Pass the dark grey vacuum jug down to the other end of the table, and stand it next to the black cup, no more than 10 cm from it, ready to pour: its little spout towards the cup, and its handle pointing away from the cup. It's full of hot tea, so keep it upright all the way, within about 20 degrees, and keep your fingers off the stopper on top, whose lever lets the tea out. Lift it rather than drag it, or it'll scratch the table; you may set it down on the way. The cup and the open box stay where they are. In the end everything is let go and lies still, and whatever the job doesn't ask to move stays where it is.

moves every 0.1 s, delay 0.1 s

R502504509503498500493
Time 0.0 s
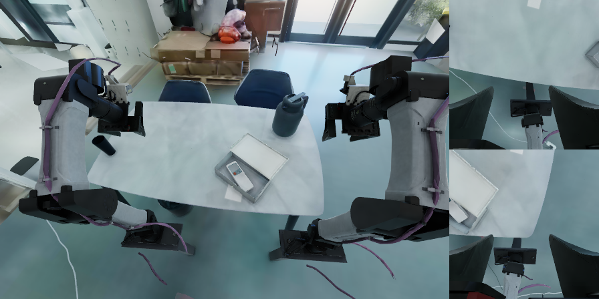C555 R591611331501590544600501496087 L413609343501587549600500496087

R505508518507496500493
R507513527511493500490
R508515530513491501493
R506510523511491501500
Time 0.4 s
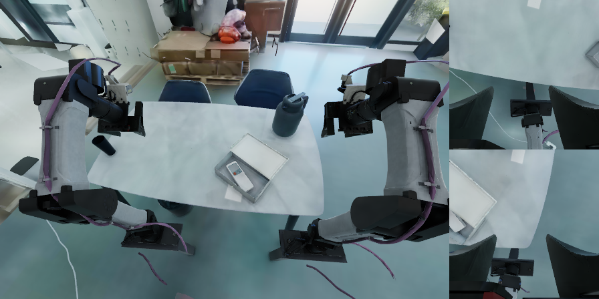C555 R593616339500586551600501499076 L413609343501587549600500496087

R504507522513490501493
R505507528515490501493
R504508525514490501500
R504509525514490502493
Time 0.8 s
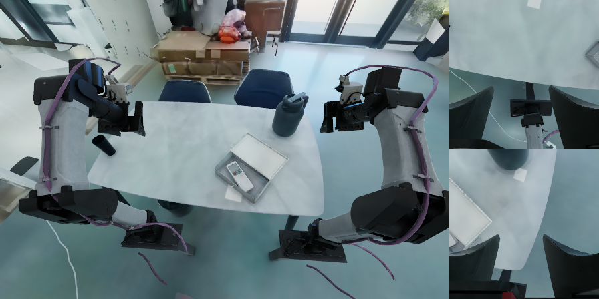C555 R597621350495578563600500507068 L413609343501587549600500496087

R505511529515489503494
R504510526513490503500
R504514527512489504493
R504518531512488504493
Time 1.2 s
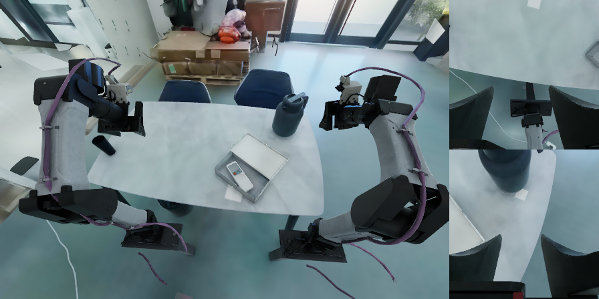C555 R600624361489565575599499515060 L413609343501587549600500496087

R505519528511489504500
R504520529511489505493
R504518531512489505493
R504518528511489505500
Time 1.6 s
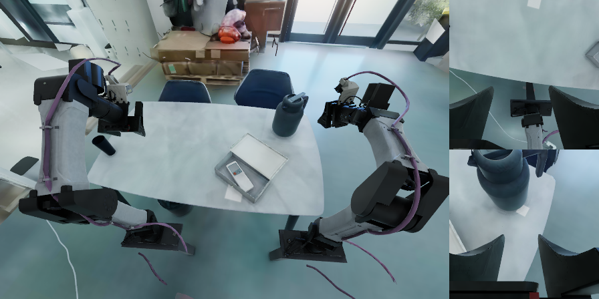C555 R603630373481553583597497524050 L413609343501587549600500496087

R503521527510489506494
R504520529511489506494
R504519526510490507500
R504521526510489508500
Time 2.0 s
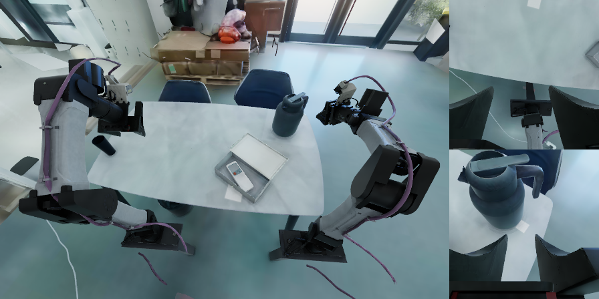C555 R606635385472539588594495533043 L413609343501587549600500496087

R505521528510489509500
R504520525509490509500
R504517526509490510500
R505507527510491509500
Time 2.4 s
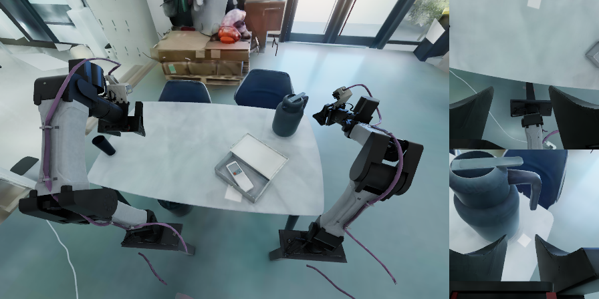C555 R608644396462525589591495541043 L413610343501587549600500496087

R506503525509492508500
R505502519507493507500
R505501516506494507500
R506500514505495506500
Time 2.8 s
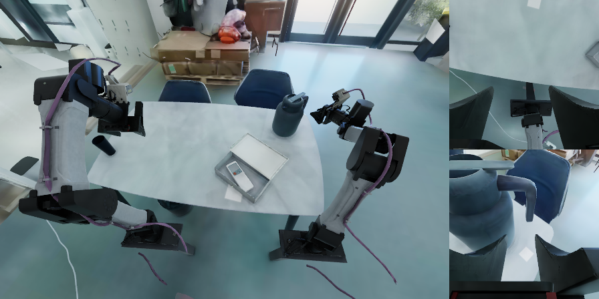C555 R609647404454513588588495547043 L413610343501587549600500496087

R506500511504496505500
R506500509503497504500
R506499508503497504500
R507498508503498503500
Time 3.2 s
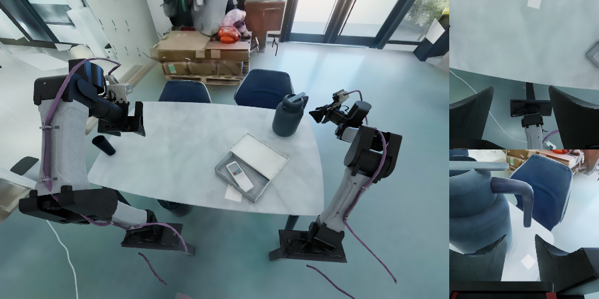C555 R610649408450508587587496550043 L413610343501587549600500496087

R507499508503498503500
R508499508503498503500
R507499506502498503500
R507499503
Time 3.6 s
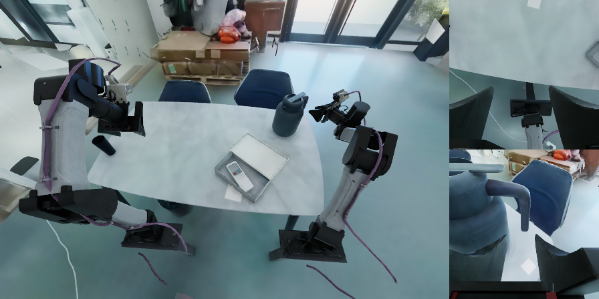C555 R610650411449504586586497552043 L413610343501587549600500496087

R506497501
R506495501
R506495501
R507495502
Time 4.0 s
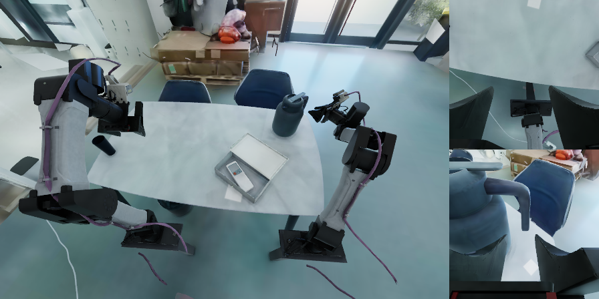C555 R610650411448503585585498552043 L413610343501587549600500496087

R506497501
R503500500
hold
hold
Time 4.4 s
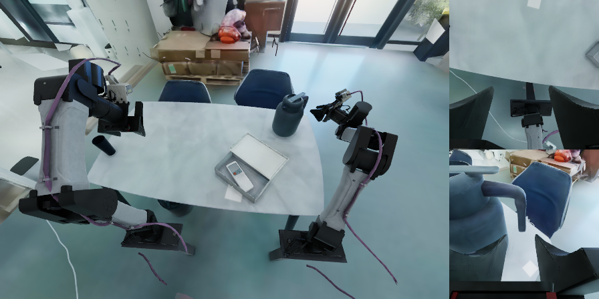C555 R612649411448502585585498552043 L413610343501587549600500496087

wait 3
R494504507
R488509513
R480514522500499500500
R473516529
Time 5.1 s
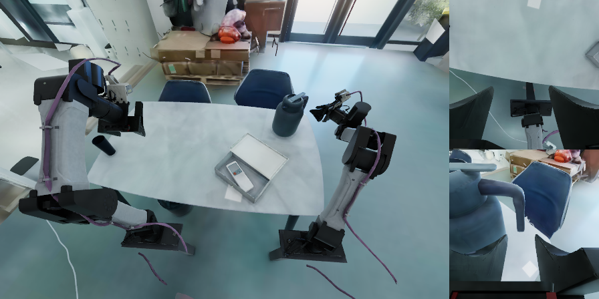C555 R612651413447502585585498553043 L413610343501587549600500496087

R475511525
R479506525
R484501527
R487500526499503500493
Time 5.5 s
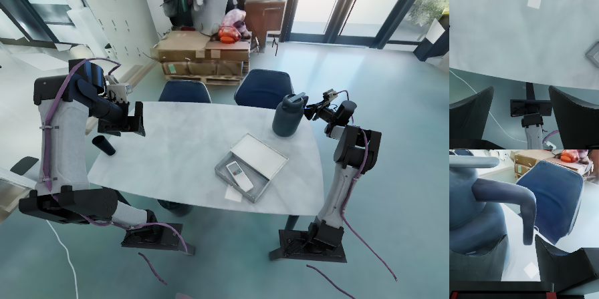C555 R603655421444502583583497556043 L413610343501587549600500496087

R489502523499503500493
R488502519
R490502517
R493502512499502500491
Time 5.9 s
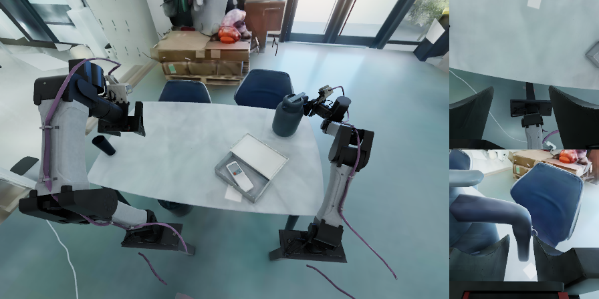C555 R601655427445502584584497555036 L413610343501587549600500496087

R496502507499502500491
R497502504499502500494
R496502504
R496502503
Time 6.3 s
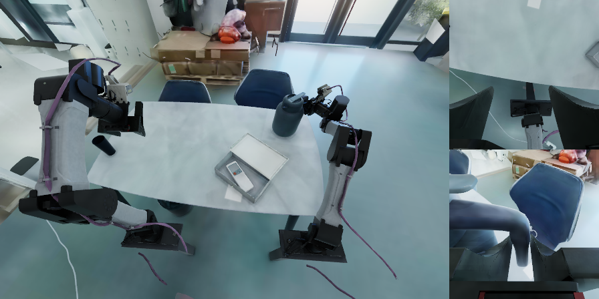C555 R600655429446502584584497554027 L413610343501587549600500496087

R496502503
R496502503500501499473
R497501502500501499473
R498501500500500500484
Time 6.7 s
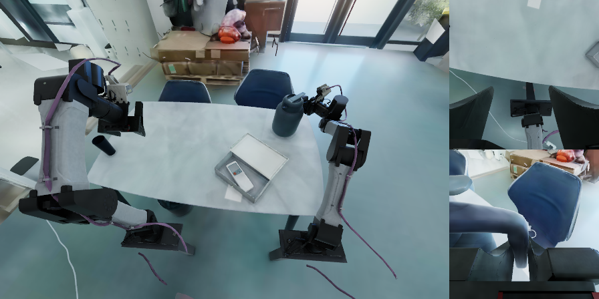C555 R600655430447502585585497553017 L413610343501587549600500496087

R497501500500499500484
R497501500499499500484
R497500500
R497499500
R498495500
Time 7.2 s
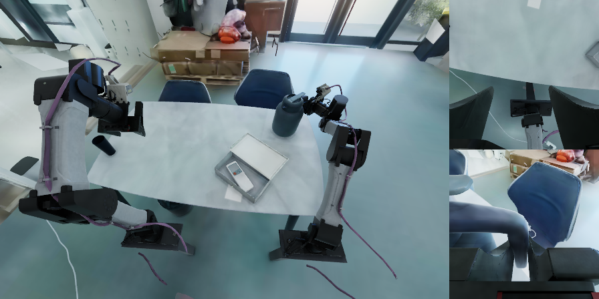C555 R600655430447503585585497553017 L413610343501587549600500496087

R498491500
R499482500
R500473500
R500474499
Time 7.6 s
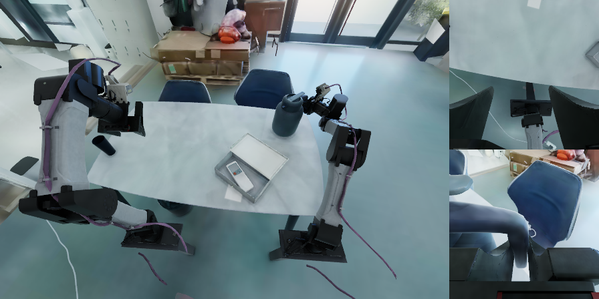C555 R600655430448505585585497553017 L413610343501587549600500496087

R500474498
R500474498503499501490
R501474498503499501490
R501475498503499501490
R501474498503499501490
R500475498503499501490
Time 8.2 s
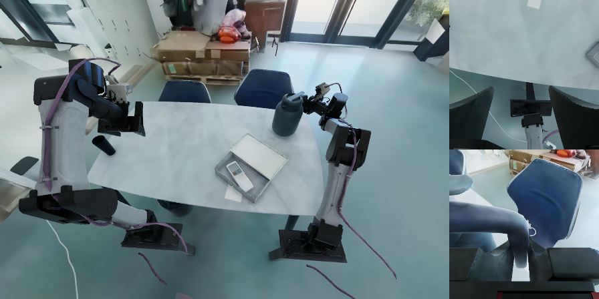C555 R600655431448506585585498552017 L413610343501587549600500496087

R500475498503499501490
R500476498503499501490
R500476498503499501490
R499477498503499501490
R499477499504499501490
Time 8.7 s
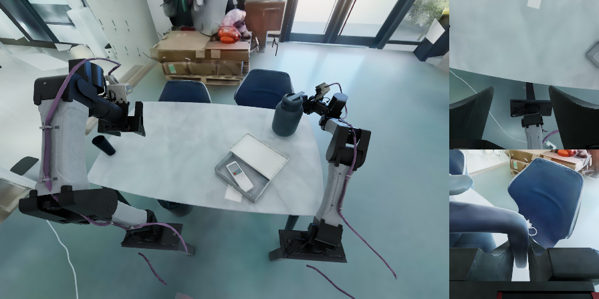C555 R600655430447506585585499553017 L413610343501587549600500496087

R499477499504500500490
R500478500504500500490
R501478500504501499490
R501480500504501499490
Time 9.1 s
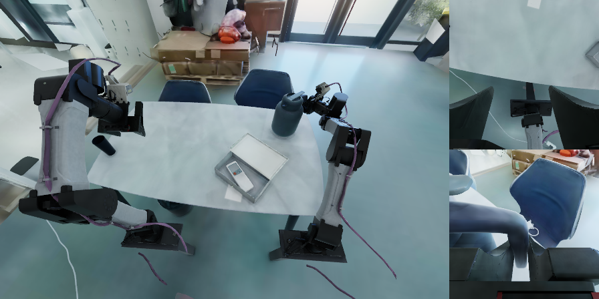C555 R599654430446506584584500554017 L413610343501587549600500496087

R501486500503501499490
R501494501
R501503501
R502508501
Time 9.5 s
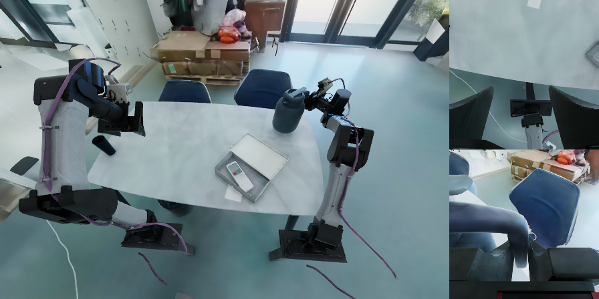C555 R599647430446503584584497554017 L413610343501587549600500496087

R502508501
R501508501
R501508501
R501508501
R501507501
R501507501
R501507501
R499496501499503500490
R497485500499506500490
R486478499499513500490
R472470497501519500490
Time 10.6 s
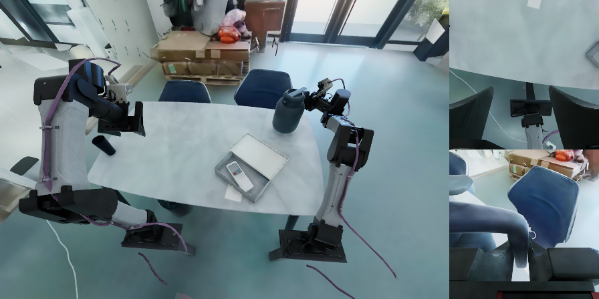C555 R600649430450505587587499550017 L413610343501587549600500496087

R471467497503515499490
R465466497504515499490
R467473494504519499490
R478482494502519500490
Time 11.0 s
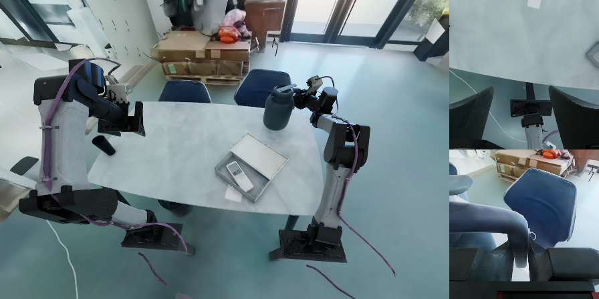C555 R587644429462506592592498538017 L413610343501587549600500496087

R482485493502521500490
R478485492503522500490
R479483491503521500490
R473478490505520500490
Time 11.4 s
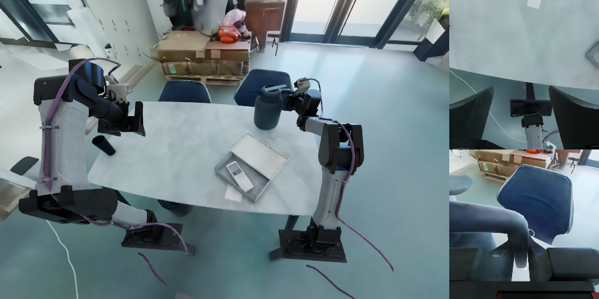C555 R576645427479509597598497521017 L413610343501587549600500496087

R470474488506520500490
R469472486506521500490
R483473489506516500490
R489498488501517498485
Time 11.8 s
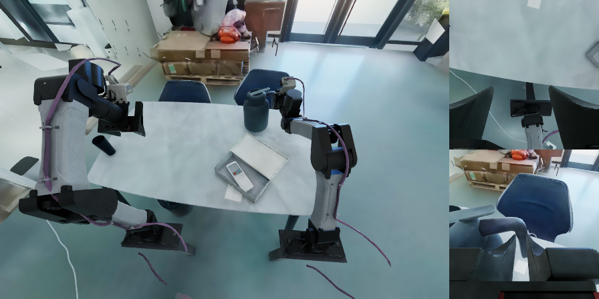C555 R561634424493501600600499507008 L413610343501587549600500496087

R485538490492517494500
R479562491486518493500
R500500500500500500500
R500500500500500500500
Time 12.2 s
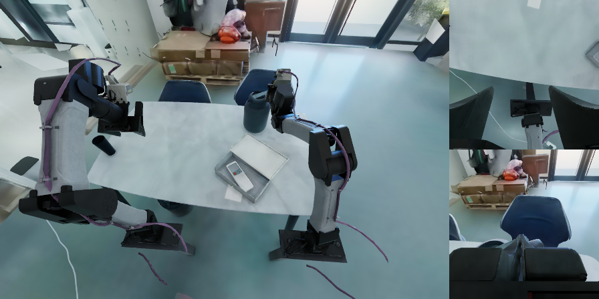C555 R552622420505492600600506496000 L413610343501587549600500496087

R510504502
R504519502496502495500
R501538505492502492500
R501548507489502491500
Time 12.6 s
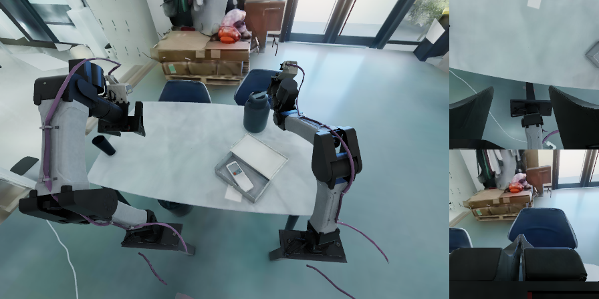C555 R553611419505483598599514497000 L413610343501587549600500496087

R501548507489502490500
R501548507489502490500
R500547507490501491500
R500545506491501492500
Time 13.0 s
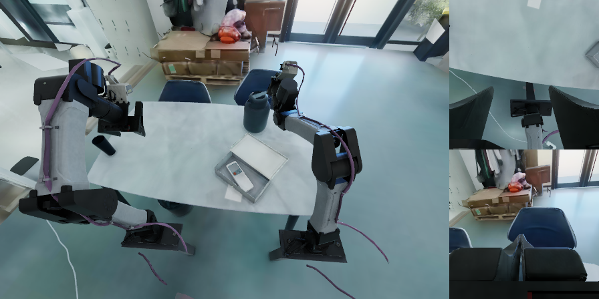C555 R554611419506484599599513496000 L413610343501587549600500496087

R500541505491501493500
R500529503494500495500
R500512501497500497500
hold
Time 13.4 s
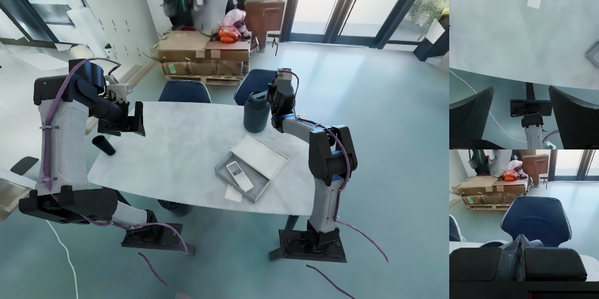C555 R554622420506492599600506495000 L413610343501587549600500496087

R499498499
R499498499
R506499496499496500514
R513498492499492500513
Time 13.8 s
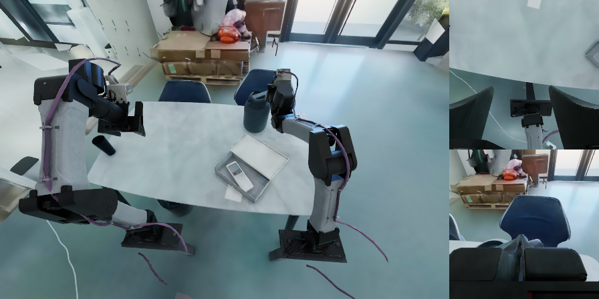C555 R554623420506492600600504495001 L413610343501587549600500496087

R521496483498486499522
R534485477500483499512
R531470476503483499507
R525471476505480499513
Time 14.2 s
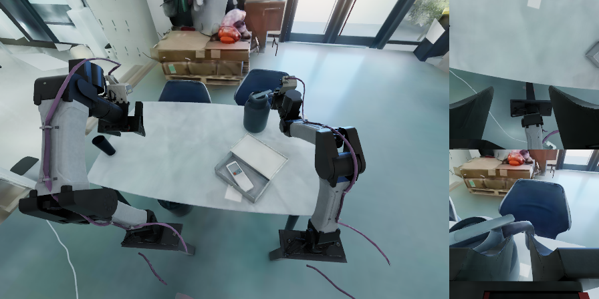C555 R562632416496502600600502504024 L413610343501587549600500496087

R518484476503478498513
R517495478502478498508
R514506485502480497507
R507509491503481497506
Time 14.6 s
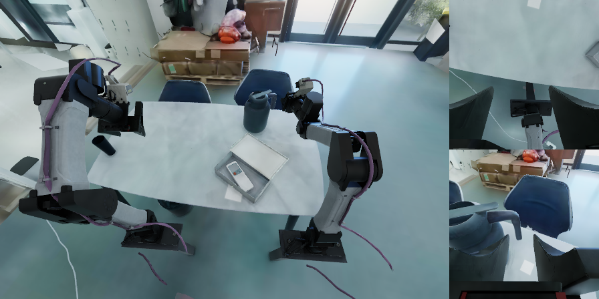C555 R572633411480503598598502520038 L413610343501587549600500496087

R503515495502483497500
R503525497500486498500
R503529500498489498500
R502524501499492499500
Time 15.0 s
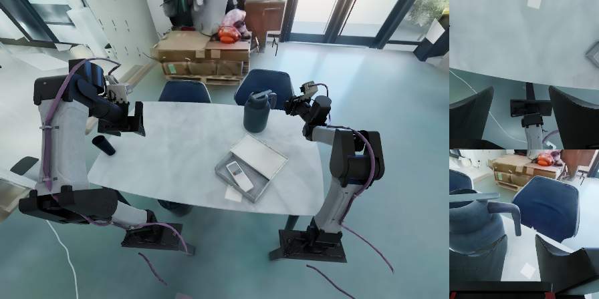C555 R574637410466501594594499534043 L413610343501587549600500496087

R501516503500494499500
R502510503501495499500
R505507504501497499500
R506503504502497499500
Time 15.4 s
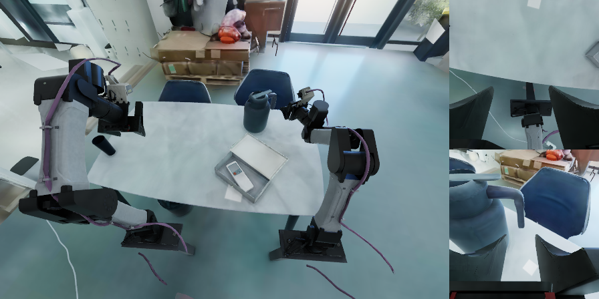C555 R573645411461504592592499539043 L413610343501587549600500496087

R507501505502498500500
R507500506503498500500
R507498506503498500500
R506495506503498500500
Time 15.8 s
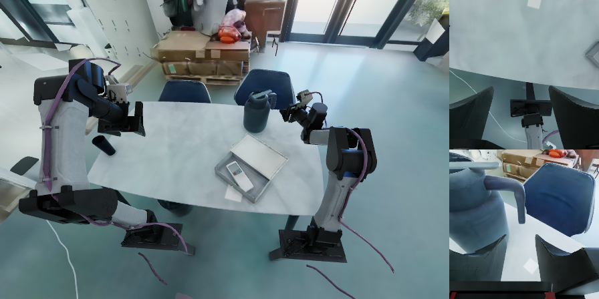C555 R573649411459505591591499541043 L413610343501587549600500496087

R507490505504499500500
R507487505504499499500
R507487505504500499500
R507488505504500500500
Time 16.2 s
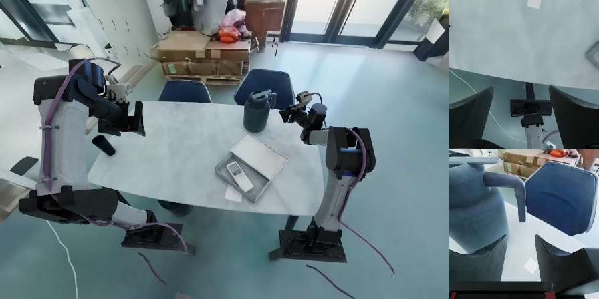C555 R573650411458505591591499542043 L413610343501587549600500496087

R507488505503500500500
R506491504
R503495502
hold
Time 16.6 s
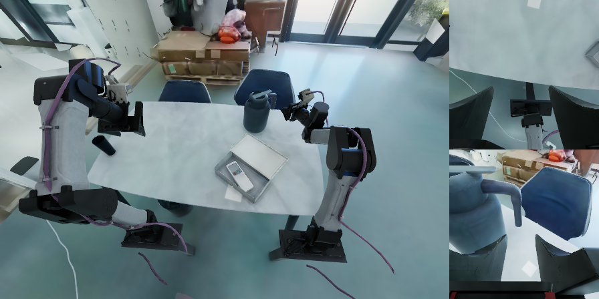C555 R575647413459503591591497541043 L413610343501587549600500496087

hold
hold
hold
R491507506
R483512511
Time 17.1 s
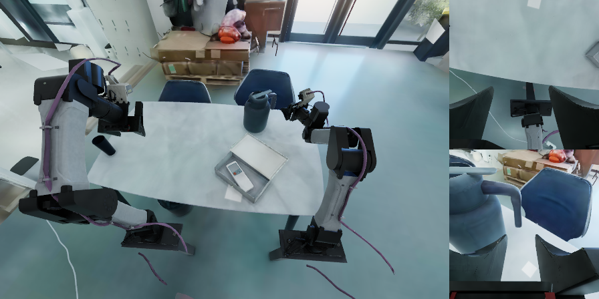C555 R575647413458502591591497542043 L413610343501587549600500496087

R475517520
R469517526
R469513529
R475508532
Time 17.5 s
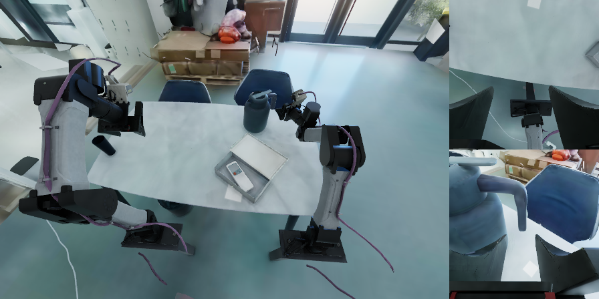C555 R568653419456503590590498544043 L413610343501587549600500496087

R481504536501503500500
R489500526501503500500
R490500521501503500492
R490499520500503500492
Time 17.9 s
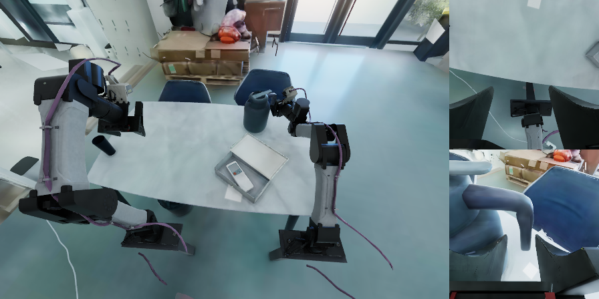C555 R563655429457503590590497543042 L413610343501587549600500496087

R489500520500502500495
R489501517
R492502510500502500491
R494501505500502500491
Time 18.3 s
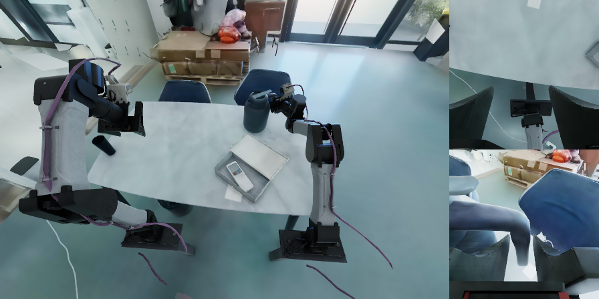C555 R561654435457503590590497543034 L413610343501587549600500496087

R495501502500502500495
R494501501
R494502501
R494502501
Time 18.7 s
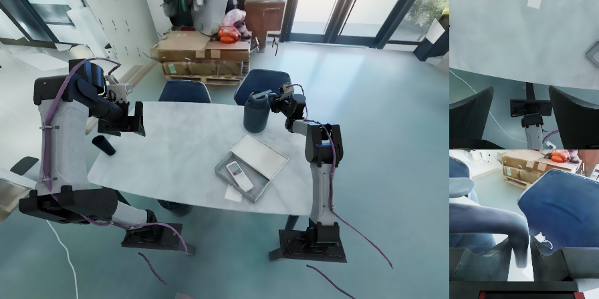C555 R561654436458503591591497542027 L413610343501587549600500496087

R494501501500501500473
R497501501500500500473
R497501500500499500484
R496501499500499500483
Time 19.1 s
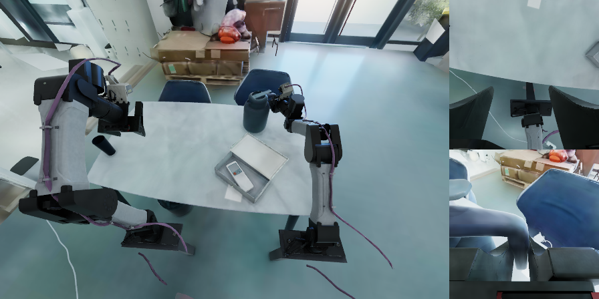C555 R561654436460503592591497540017 L413610343501587549600500496087

R496501499500499500483
R497500499
R497500499
R497495499
R498491500
R499482500
R500473500
R500473500
R501474499
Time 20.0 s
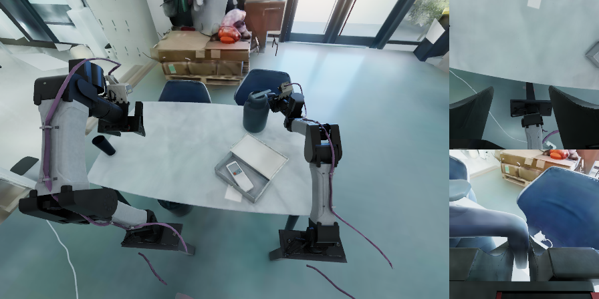C555 R560655437460505591591498541017 L413610343501587549600500496087

R501474498503500501490
R501474498503500501490
R501474498503500501490
R501474498503500501490
R501474498503500501490
R501475499503500501490
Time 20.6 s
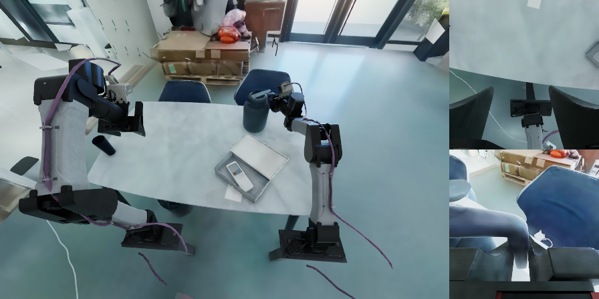C555 R560655437460506591591498541017 L413610343501587549600500496087

R501475499504500501490
R501476499504500502490
R501476500504500502490
R501477499504500502490
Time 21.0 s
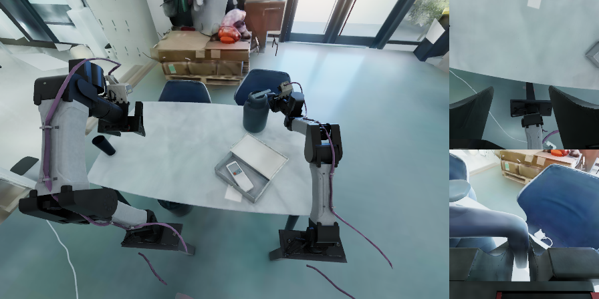C555 R560655437460507591591498541017 L413610343501587549600500496087

R500478500504500502490
R500478500504500502490
R501479500504500502490
R500480500503500502490
R500482500503500502490
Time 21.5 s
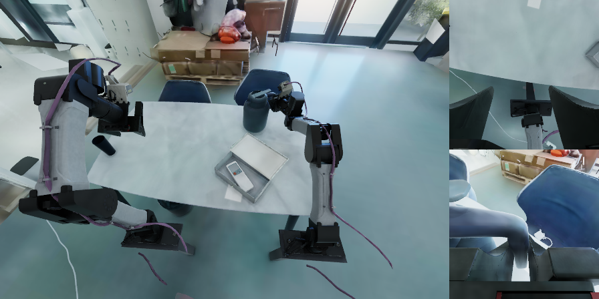C555 R560653437460507591591497541017 L413610343501587549600500496087

R500487500
R500494500
hold
R501503501
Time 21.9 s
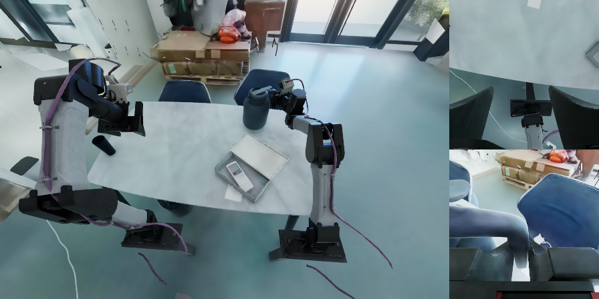C555 R560649436459504591591497541017 L413610343501587549600500496087

R501503501
R500503501
R500503501
R501503501
R501503501
R500503501
R500503501
R501503501
R500493502
R499483502500501500490
R486475503500504500490
